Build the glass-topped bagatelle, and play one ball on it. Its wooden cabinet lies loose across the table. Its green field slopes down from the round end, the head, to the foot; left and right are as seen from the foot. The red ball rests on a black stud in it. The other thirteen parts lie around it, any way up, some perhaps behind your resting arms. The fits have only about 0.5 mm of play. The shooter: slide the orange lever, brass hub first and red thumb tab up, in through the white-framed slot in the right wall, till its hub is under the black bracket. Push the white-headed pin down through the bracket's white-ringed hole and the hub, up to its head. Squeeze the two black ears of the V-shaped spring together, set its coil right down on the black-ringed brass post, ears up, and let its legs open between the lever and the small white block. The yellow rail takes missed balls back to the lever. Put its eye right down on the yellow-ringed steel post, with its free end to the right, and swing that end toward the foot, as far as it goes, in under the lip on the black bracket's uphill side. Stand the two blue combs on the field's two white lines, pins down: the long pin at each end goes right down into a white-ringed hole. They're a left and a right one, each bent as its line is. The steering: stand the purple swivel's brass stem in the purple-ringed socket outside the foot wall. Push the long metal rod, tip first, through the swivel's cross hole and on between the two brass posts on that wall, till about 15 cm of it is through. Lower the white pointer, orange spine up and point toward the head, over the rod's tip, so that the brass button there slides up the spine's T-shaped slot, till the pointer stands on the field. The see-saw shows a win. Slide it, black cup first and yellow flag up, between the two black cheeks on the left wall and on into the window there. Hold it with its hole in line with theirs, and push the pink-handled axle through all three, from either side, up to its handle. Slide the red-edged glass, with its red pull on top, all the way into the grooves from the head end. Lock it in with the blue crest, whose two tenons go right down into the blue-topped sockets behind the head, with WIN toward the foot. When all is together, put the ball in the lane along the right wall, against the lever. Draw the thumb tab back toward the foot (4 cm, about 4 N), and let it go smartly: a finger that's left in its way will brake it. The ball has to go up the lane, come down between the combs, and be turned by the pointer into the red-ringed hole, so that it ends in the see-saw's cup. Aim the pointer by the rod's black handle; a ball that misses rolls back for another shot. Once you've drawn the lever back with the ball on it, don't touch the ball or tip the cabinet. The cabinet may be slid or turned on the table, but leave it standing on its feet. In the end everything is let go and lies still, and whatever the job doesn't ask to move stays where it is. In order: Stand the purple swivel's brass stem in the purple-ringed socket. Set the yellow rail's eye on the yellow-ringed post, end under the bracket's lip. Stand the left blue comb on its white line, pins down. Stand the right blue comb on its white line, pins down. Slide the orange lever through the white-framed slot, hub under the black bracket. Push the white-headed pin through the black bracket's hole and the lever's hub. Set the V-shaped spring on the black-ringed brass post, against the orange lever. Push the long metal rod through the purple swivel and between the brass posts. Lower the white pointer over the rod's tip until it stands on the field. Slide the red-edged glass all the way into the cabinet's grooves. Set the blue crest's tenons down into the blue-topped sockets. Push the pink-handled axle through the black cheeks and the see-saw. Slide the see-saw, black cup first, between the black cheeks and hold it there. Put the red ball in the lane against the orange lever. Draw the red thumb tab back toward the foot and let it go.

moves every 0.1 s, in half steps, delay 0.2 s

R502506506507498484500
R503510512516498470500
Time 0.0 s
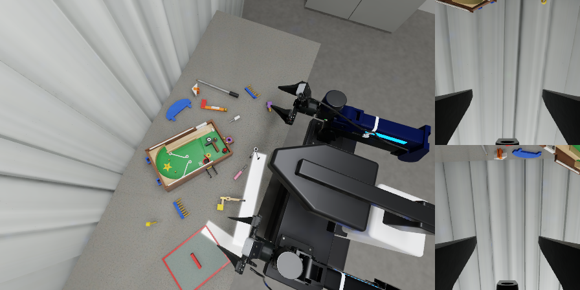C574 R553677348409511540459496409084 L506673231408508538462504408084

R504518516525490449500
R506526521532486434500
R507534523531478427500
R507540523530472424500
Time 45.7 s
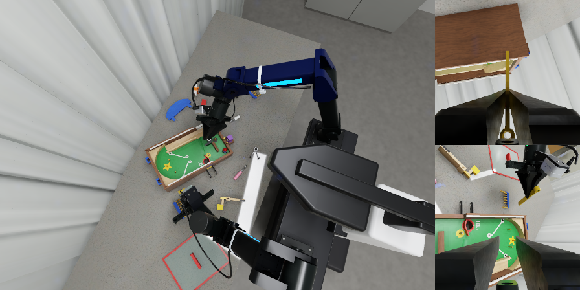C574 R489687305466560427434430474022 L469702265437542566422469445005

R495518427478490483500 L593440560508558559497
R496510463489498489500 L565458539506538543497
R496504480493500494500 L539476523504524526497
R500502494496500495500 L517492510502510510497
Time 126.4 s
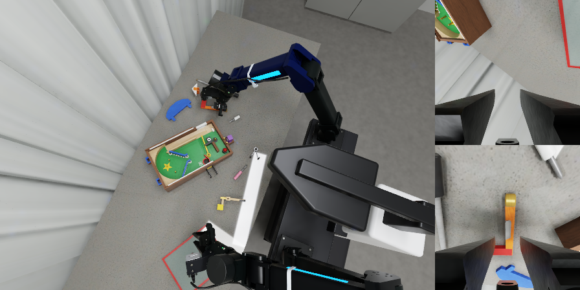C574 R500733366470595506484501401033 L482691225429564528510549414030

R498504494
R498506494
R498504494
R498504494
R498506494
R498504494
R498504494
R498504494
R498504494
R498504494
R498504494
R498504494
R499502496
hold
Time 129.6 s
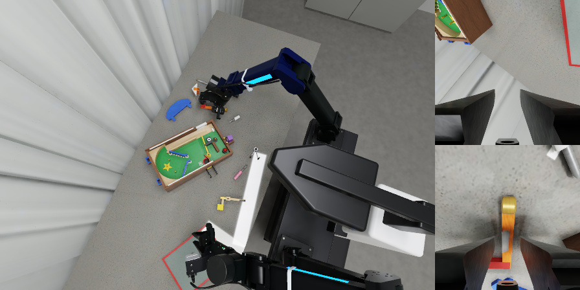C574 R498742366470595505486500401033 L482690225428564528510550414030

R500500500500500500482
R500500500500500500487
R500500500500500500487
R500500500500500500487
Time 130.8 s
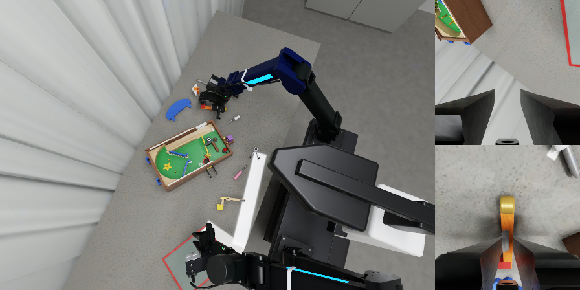C574 R498741366470595504487500401014 L482690225428564528510550414030

hold
R500484500 L501500525501514487500
R502474499 L503500551503528475500
R503454490498496501490 L516500588505546459500
R503444480494490502490 L529502611507558448500
R509438442485470506490 L545494624511562442495
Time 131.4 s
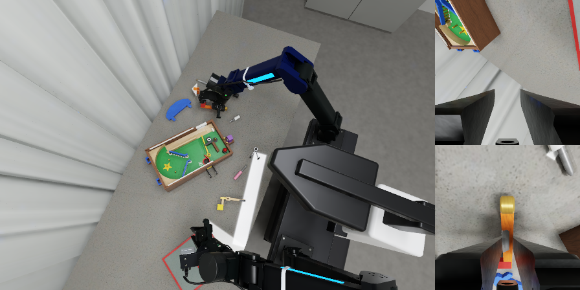C574 R498738366470595504487500401014 L481688231438569537504550414030

R516438412478452509490 L558490623514562438495
R521438384473438513490 L571480625517560435495
R522438373471434518490 L579472623519558434500
R524436370470432521490 L585468617520552436500
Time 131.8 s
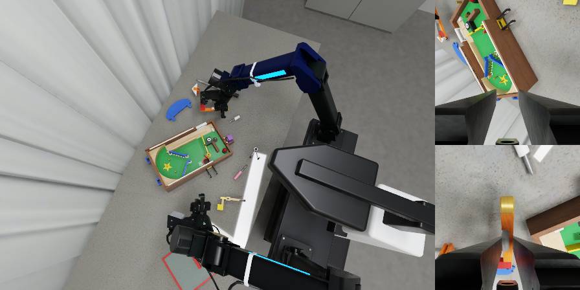C574 R499725355465593488507490401014 L485685255483579559489558420025

R524434370468434523490 L586468608519546439500
R524432370467436526490 L570486580512528454500
R525432369466436529490 L554504554507516469500
R528432370465440531490 L531510529502506484500
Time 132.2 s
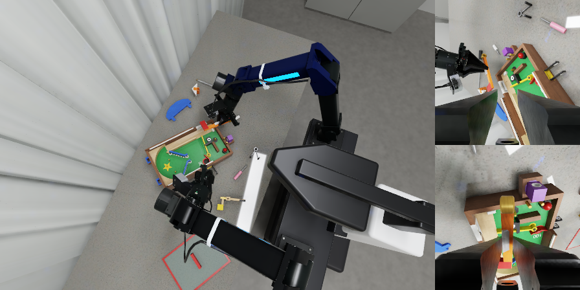C574 R503712331464582456549477416014 L496680278531568566487572432024

R529430372464442534490 L516510513500500489500
R526434382465450531490 L508508503500498494500
R524438392467456530490 L509506501498500494500
R517458429476470520490 L509504501498500494500
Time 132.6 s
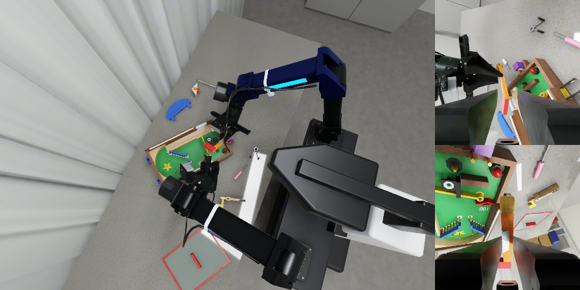C574 R507699308471563428580475446014 L501681284539564566489575434024

R512474459484482513490 L508502499498500494500
R506488487491494504490 L508502499498500494500
R503494492 L506502500498500494500
R502496495 L506502498498500494500
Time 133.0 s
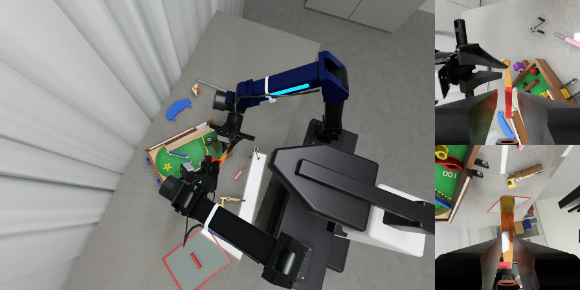C574 R510692296477551417591480463014 L501681284539564566489575434024

R503498497 L507504497498498494500
R503496497 L507504497497500493500
R503496497 L507504497497500493500
R503498497 L507504497498500494500
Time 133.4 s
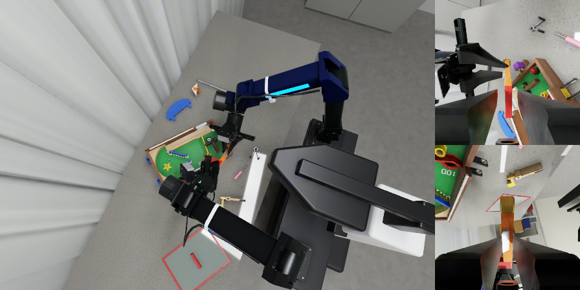C574 R510692296477550416591480464014 L501681284539564566489575434024

R503498497 L507506497498500494500
R503496497 L507506497498500494500
R503496497 L507506497498500494500
R503498497 L507506497498500494500
R503498497 L507506497498500494500
R503496497 L506504500
R503496497 L504502500
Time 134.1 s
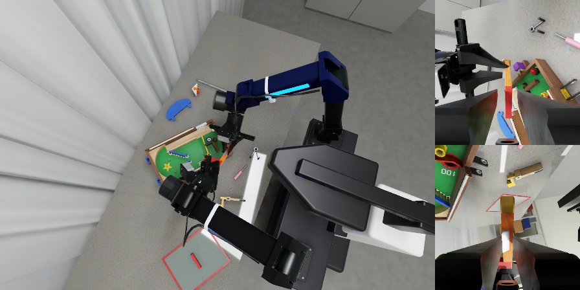C574 R510692296477550416591480464014 L501681284539564566490574434024

R503496497 L504502500
R503498497
R503498497
R503498497
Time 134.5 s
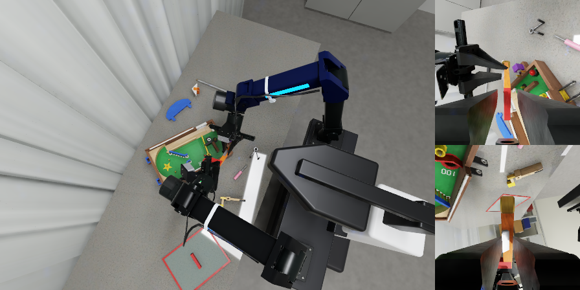C574 R510692296478550416591480464014 L501681284540564566491574434024

R503498497
R503498497
R503498497
R503498497
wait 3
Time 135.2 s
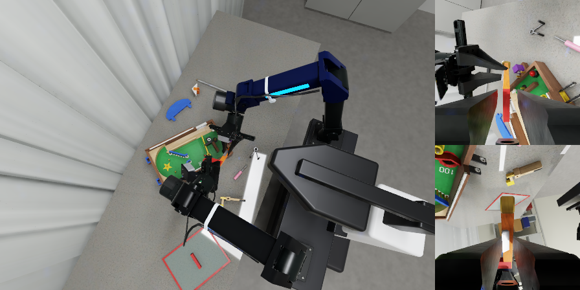C574 R510691295478549416591480464014 L502681284540564566491574434024

hold
L506508510
L513518521
L507512517
L504510516
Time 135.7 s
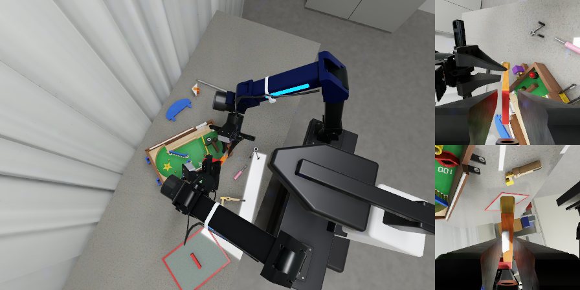C574 R510691295478549415591479464014 L503682285541564565492574433024

L504512516
L505512517
L501504513501498504500
L499504509
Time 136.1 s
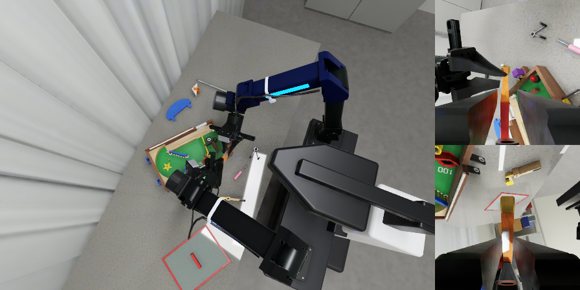C574 R510691295478549415591479464014 L505685288541563565492574433024

L501504508
L503506512
L501504508
L499502507
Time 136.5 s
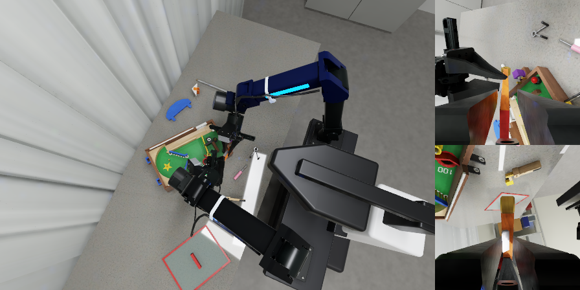C574 R510691295478549415591479464014 L506687290541563566493574433024

L499502507
L498500505
L496498501
L494498500
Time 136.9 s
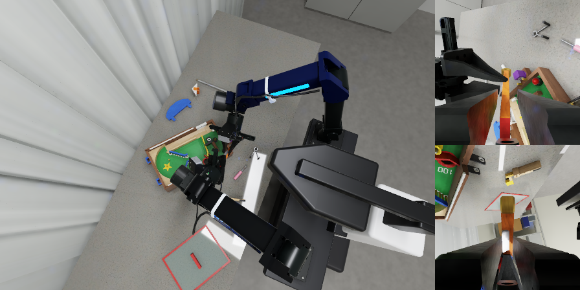C574 R510691295478549415591479464014 L507688291541563566493574433024

L496498500
L496498500
L496498500
L494496500
L494496500
L496496500
L496496500
L496498500
L496498500
L494498500
L496498500
L496498500
L496498500
L496498500
L496498500
L496498500
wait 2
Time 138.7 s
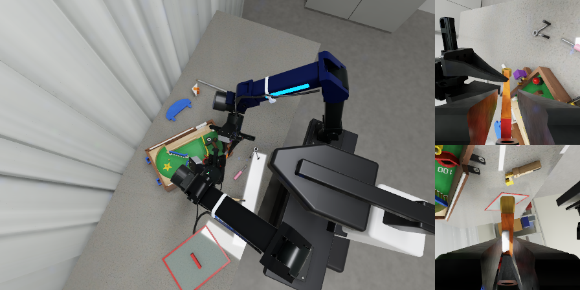C574 R510691295478549415591479464014 L507688291540563566492574433024

hold
L498498501500500500477
L498498501500500500477
L500500500500500500491
L500502500500500500494
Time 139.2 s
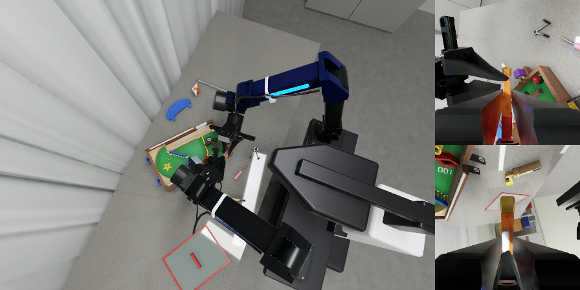C574 R510691295478549415591479464014 L507688291540564566492574433009

L500502500500500500494
L500502500500500500494
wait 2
R500500500503500501514
R500502500502500499512
R498502501500500500509
hold
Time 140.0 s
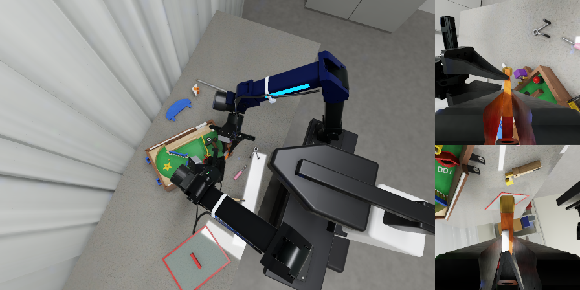C574 R510691295478549415591480465020 L506688292540564566492574434008

hold
hold
hold
hold
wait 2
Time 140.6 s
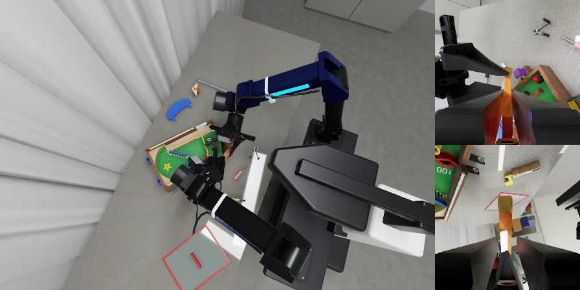C574 R510691295478548415591479465025 L506688292540564566492574433008

R503492514
R506486526
R509476539501500504500
R511470545502498506500
R497468531506494526500
R483470516508490546500
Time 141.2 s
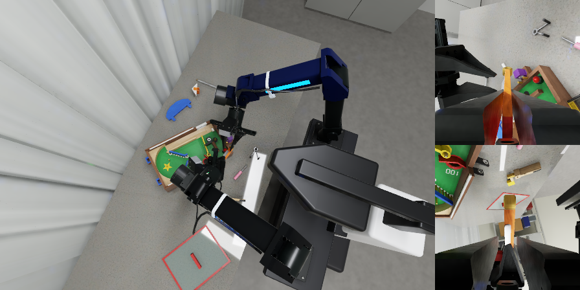C574 R511688301477549416591481464025 L507688291540564566492574434008

R464470501511486566500 L493504503507506512494
R452472498514484578500 L485510506514512525494
R450476492516484578500 L472516511526522543494
R451478485517486575500 L464518517534528559494
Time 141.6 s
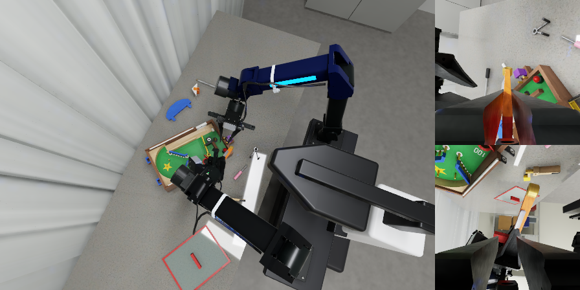C574 R506683304467545417594513469025 L506689292539563567488575435008

R460490475512490551500 L460518518538532569494
R467498470506494532500 L460514518539534571494
R481506475503498512500 L460508518538534573494
R491508484 L462506517537534576494
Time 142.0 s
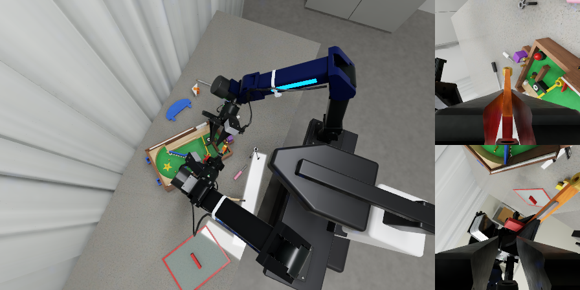C574 R497680301457536417583552480025 L501693294530562573453576455008

R496506495 L463502515535532577494
R499508498 L463498515533532577494
R500508500 L467494513531532578494
R500508500 L468492513530530581494
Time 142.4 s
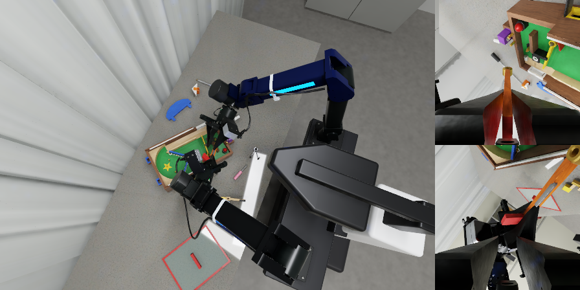C574 R495680299456534417581556481025 L495696296519556580418554482008

R500508500 L472492511528528581494
R500508500 L471486509528528581494
R500508500 L471482507526526582494
R499506498 L477480507524526583494
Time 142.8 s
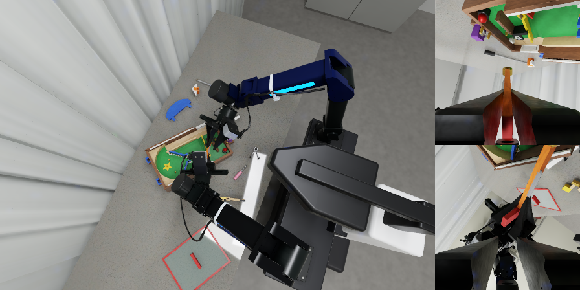C574 R495681299456534417581556481025 L490696297510549586401511505008

L480480504520522578494
L482478503517520571494
L488482503513512549494
L493484503510508530494
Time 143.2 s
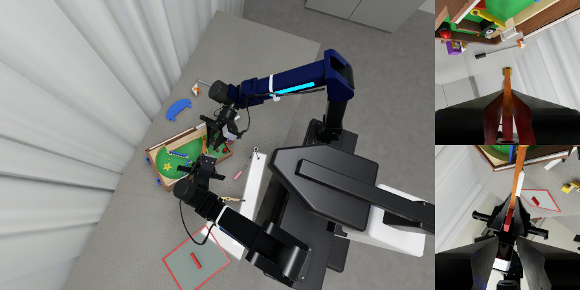C574 R495681299456535417581555480025 L487695297502541591409464518008

L497488503506504515494
L499492503503502507494
L498494501
L498494501
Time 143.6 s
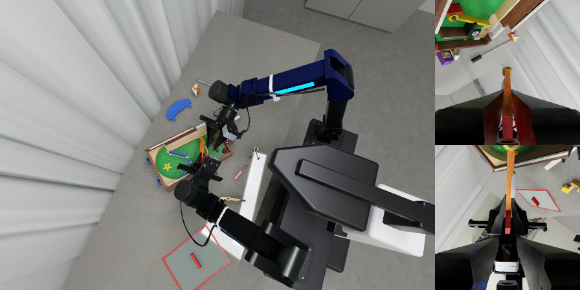C574 R495681299456535417581555480025 L486693298500537593417448520008

L498494501
L498494501
L498494501
L498494501
L498496501
L498496501
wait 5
R492506486
R483514474
R487512477
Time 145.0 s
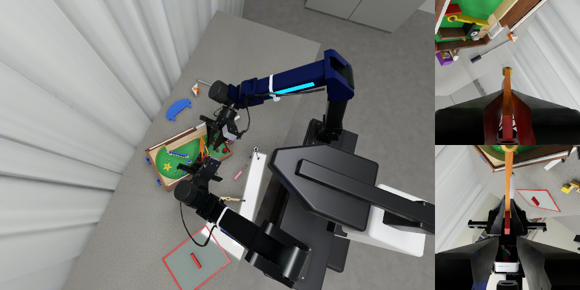C574 R495682298456535417581555480025 L486693298500536593417447520008

R487508484498500501500
R485506484
R486508482
R488502485
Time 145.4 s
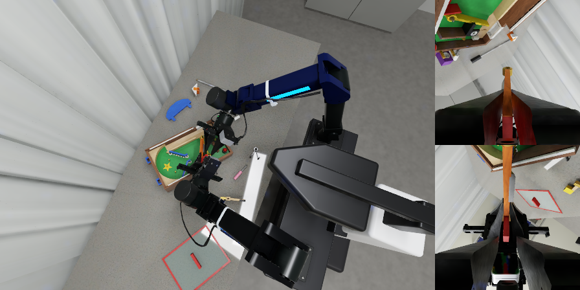C574 R493684294457535417582554480025 L486693298500536593418447520008

R487498490
R489498489
R489500489
R491500493
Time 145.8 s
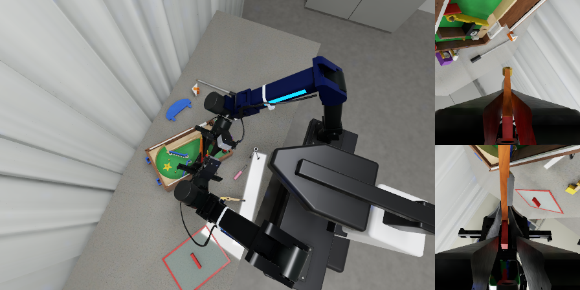C574 R491686291457535417582554480025 L486693298500536593418447520008

R491498495
R491498495
R493496494
R495496498
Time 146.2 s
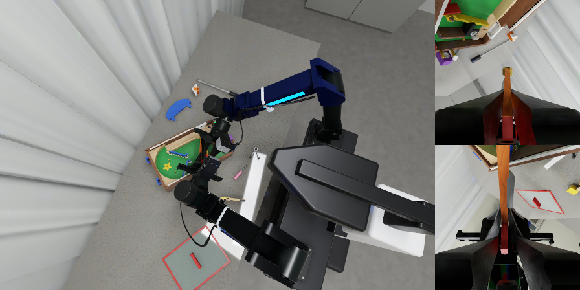C574 R490687289457535417582554480025 L486693298500536593418447520008

R496496501
R496496501
R496496501
R496496501
R496496501
R496496501
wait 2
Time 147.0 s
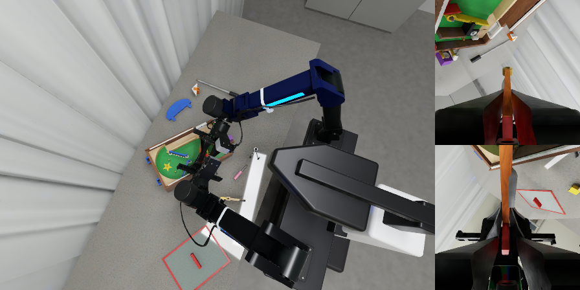C574 R490686289457535417582554480025 L486693298500536593418447520008

hold
hold
R501500502499502498476
R501502502499502498476
R500500500500500500489
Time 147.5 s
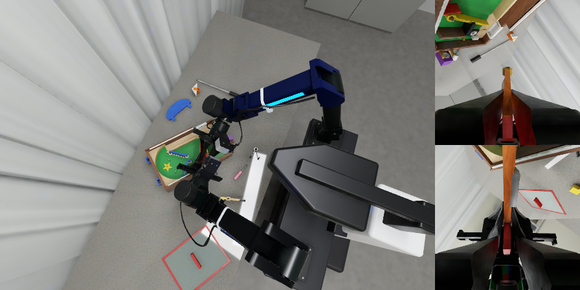C574 R490686289456535417582554480018 L486693298500536593418447520008

R503502501500500500493
R503502501500500500493
R503502501500500500493
R503502501
R503502501
R502502499 L501500502500500500514
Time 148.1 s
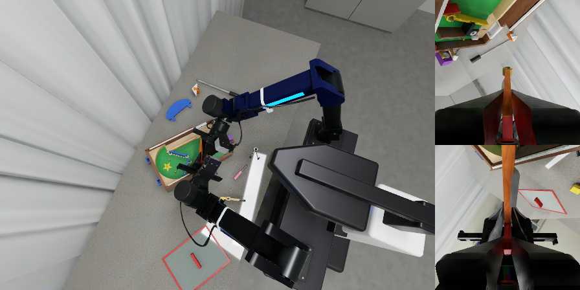C574 R489686289456535417582554479008 L486693298500536593418447520008

L501500502500500500512
L500500500500500500508
hold
hold
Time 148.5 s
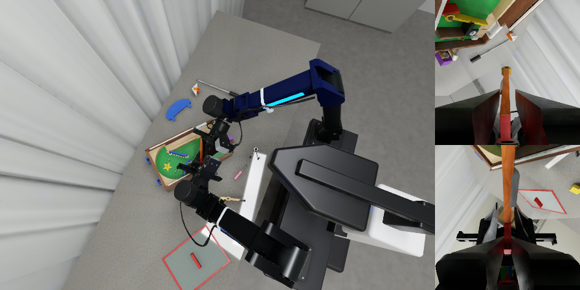C574 R490686289456535417582554479008 L486692298500536593418446520019

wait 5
L501498487
L501492476
L502488456497498499500
L500488442
L493496419488482498500
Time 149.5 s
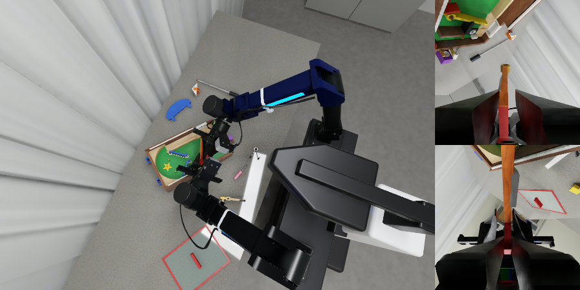C574 R490686289456535417582554479008 L486691295499536593418446520019

L489506401481466495500
R494496517500512489493 L479512381474448493505
R488494535500524478493 L475518368470436490505
R478492563498542462493 L479516360473426485507
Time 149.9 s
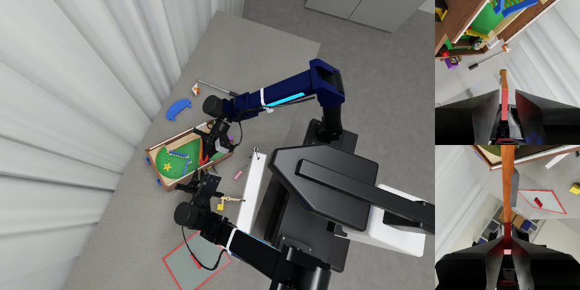C574 R490687289456535418582553479008 L484689278485543589415448511020

R472494580498556451493 L482512357476422484505
R471500589496564448493 L491508357483420485505
R471506589492568447493 L497506357489420487500
R472514591491572450493 L503500372494424490500
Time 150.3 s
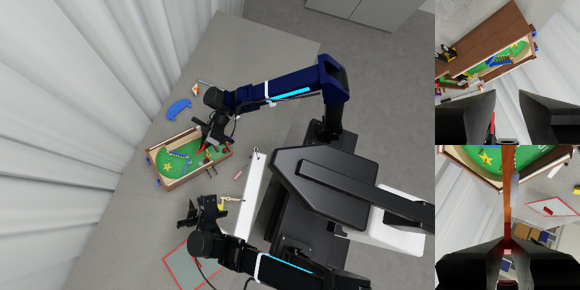C574 R486686300445547431583534457008 L480689252451558566415453478028

R472518591490574454493 L508498385499430492500
R472524593488578460493 L508500422502452495500
R471528594488580464493 L504502455500472496500
R471532595488582470493 L502502482499488498500
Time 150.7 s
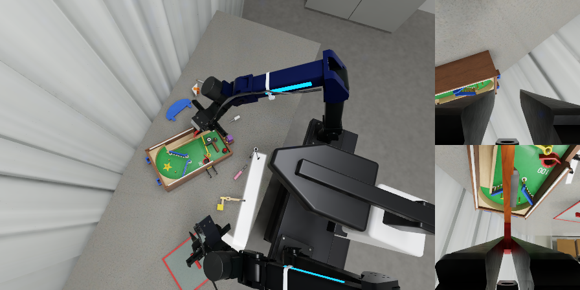C574 R480688316436564456562509422008 L481689229431562536430456444030

R471536595490582474493 L501500491500494500500
R469542596489584478493 L500500496
R470544598491586482493
R472550597493588488493
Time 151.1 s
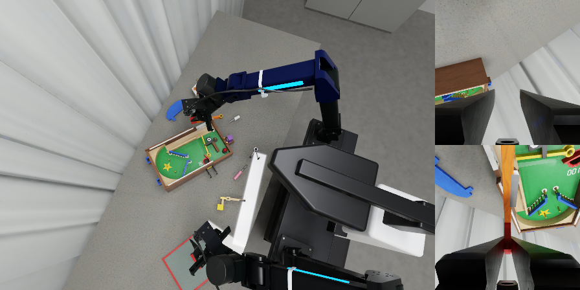C574 R475695333436575486517496402008 L482689226429563531435457438030

R473552599495588493493
R473558599496588500493
R473562601498590505493
R475570598501588508493
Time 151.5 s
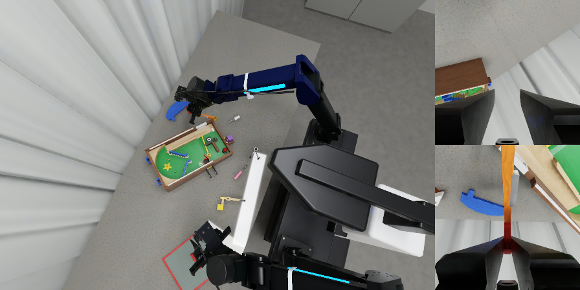C574 R469706349443581516464493407008 L482689226429563531435457438030

R478572595504586511493
R488562567504566511493
R500552543504546509493
R501526519503526507493
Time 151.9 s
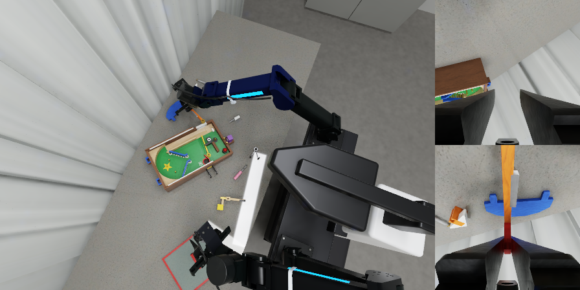C574 R463721366456579543423492436008 L482689225429563530435457438030

R499512509502514506493
R500502504503506503493
R498498505503504503493
R500498504
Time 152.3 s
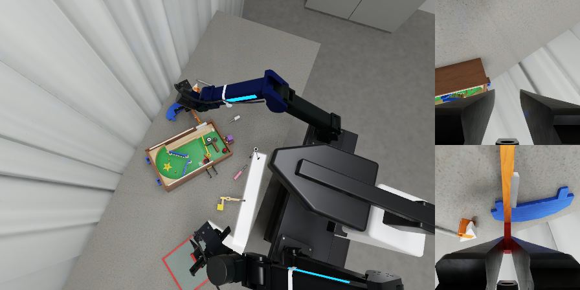C574 R464726369460577549415490448008 L482689225429563530435457438030

R500498504
R500498504
R500498504
R500498504
R500498506
R500498504
R498496505
R499496507
R500496504
R500496504
R500498506
R500498504
R500498504
R500496504
R500496504
R500498504
R500496504
R500496504
R500496504
R500498504
R498496505
R500498504
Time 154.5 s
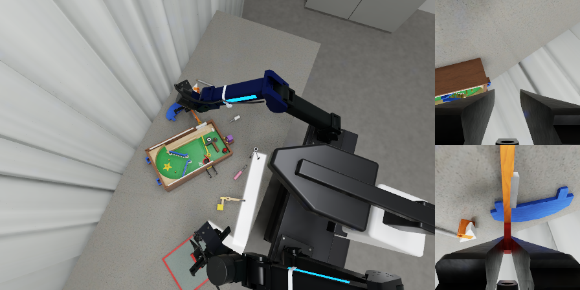C574 R464726369460577550415490448008 L482689225429563530435457438030

R500498504
R498498505505504502493
R496498506509506505493
R499500503506506504493
R505502496
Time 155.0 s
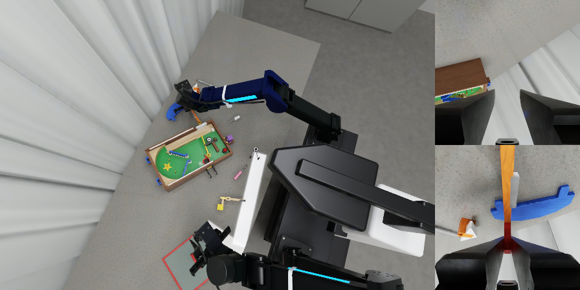C574 R464726369460576551415490449008 L482689225429563530435457438030

R507500495
R505496496
R501498493
R499502492
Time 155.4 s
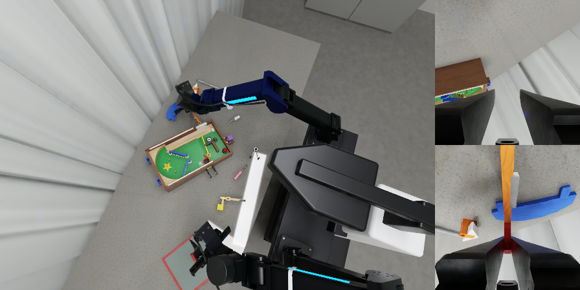C574 R464726369461575553414490450008 L482689225429563530435457438030

R499506492
R499508492
R498510490
R500512489
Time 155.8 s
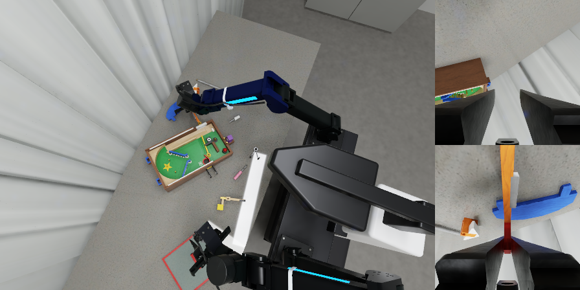C574 R464726369461574554414490451008 L482689225429563530435457438030

R500514489
R500514489
R504512488
R505510485
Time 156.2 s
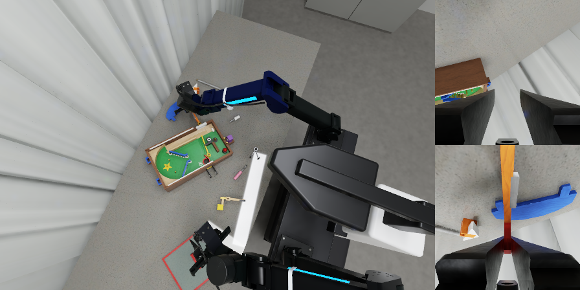C574 R464726368460574554414490451008 L482689225429563530435457438030

R505502485
R504498488
R504496490
R503494492
